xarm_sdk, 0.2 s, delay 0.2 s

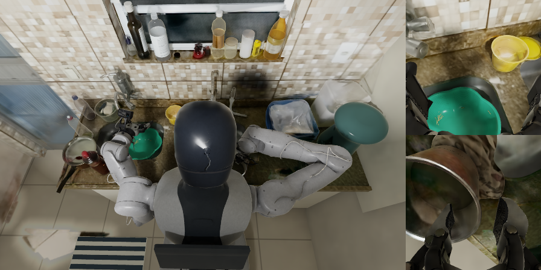R 266 -181 107, 6 8 -100, 85 -53 1, 53. L 453 339 202, 92 -28 -27, -28 -96 3, 121. Camera -178 -21 1135, 49 3 -87, 2 -100 -2
right.set_servo_cartesian([266.1, -180.9, 106.8, 179.6, -5.4, 58.1])
right.set_gripper_position(373)
left.set_servo_cartesian([453.5, 338.7, 201.7, 172.6, -74.4, -9.1])
left.set_gripper_position(850)

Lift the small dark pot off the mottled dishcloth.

right.set_servo_cartesian([264.2, -180.4, 92.0, 179.9, -5.1, 58.2])
right.set_gripper_position(0)
